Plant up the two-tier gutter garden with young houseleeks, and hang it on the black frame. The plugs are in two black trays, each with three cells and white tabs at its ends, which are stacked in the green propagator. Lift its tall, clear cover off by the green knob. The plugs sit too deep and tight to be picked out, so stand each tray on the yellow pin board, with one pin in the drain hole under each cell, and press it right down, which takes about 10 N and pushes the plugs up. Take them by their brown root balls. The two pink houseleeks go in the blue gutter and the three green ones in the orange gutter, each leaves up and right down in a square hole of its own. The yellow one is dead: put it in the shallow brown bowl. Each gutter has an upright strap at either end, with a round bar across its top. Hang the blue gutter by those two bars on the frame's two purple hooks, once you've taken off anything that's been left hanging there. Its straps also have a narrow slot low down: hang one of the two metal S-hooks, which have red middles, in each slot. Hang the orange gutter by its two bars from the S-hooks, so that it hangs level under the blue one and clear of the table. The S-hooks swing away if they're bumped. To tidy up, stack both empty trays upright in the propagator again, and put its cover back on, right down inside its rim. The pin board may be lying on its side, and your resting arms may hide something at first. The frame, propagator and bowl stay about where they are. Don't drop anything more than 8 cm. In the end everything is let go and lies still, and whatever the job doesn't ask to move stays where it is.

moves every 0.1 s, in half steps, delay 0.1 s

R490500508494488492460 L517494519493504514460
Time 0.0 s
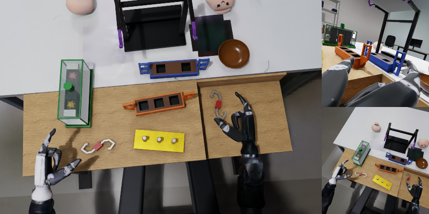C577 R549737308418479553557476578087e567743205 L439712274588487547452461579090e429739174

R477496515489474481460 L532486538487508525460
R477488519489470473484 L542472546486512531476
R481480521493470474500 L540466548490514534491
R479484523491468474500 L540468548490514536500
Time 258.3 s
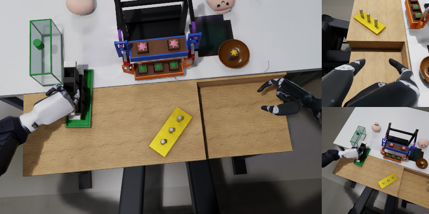C577 R570714309426566490488502599041e631651244 L430728321502551586599489505034e389691230

hold
hold
hold
L502502498500504496490
L504504498500506492490
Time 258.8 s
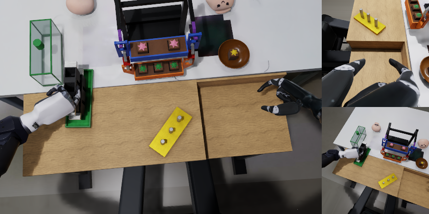C577 R570714309426566490488502599041e631651244 L431728320503551586599488504034e389692230

L500508500500502494490
L500510502
L500508500
hold
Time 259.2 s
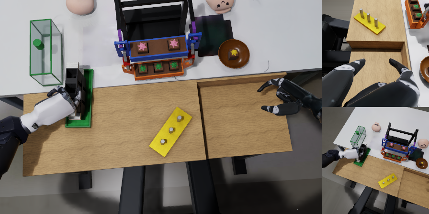C577 R570714309426566490488502599041e631651244 L432729320506550586599485501034e390693231

hold
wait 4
L500502502
hold
L500504500
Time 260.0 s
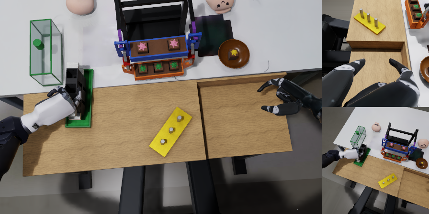C577 R570714309426566490488502599042e631651244 L431730320506550586599485502034e390693231

L500506500
L500508500
L500510500
L500508500
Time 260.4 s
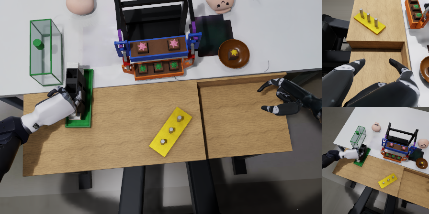C577 R570714309426566490488502599042e631651244 L431730320506550586599485502034e390694231

L500506498
hold
hold
hold
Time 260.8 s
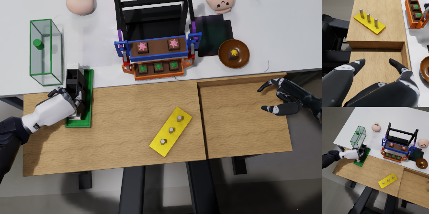C577 R570714309426566490488502599042e631651244 L431731320506550586599485502034e391694231

hold
L500502500498500500536
L500502500498500500536
L500500500500500500526
L500500500500500500507
hold
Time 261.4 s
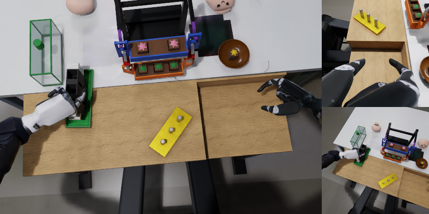C577 R570714309426566490488502599042e631651244 L431731320506550586599485502060e391694231

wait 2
L496486494
L493474486
L487460485498494500500
L477452487496486500500
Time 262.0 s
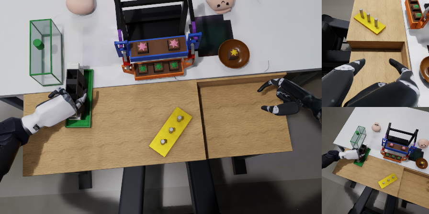C577 R570714309426566490488502599042e631651244 L433729319508550586599484500060e390693230

L474460507490476498500
L469476525486470495500
L474484535486468495500
L480482539486468495500
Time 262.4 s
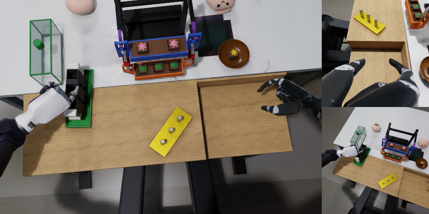C577 R570714309426566490488502599042e631651244 L427723321494557582596481520060e387689227

L484480539486468493500e503478522
L484480541488468493500e505476526
L482474543488470495500
L482470545490468494500
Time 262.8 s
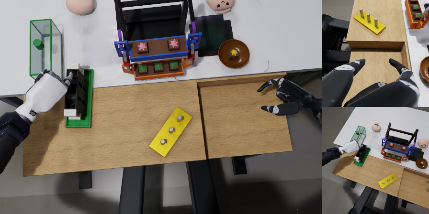C577 R570714309426566490488502599042e631651244 L423721328478567571587481545060e387686231

L486472547490468494500
L486478545488468493500
L488476547488468491500
L488476547488468491500e526480547
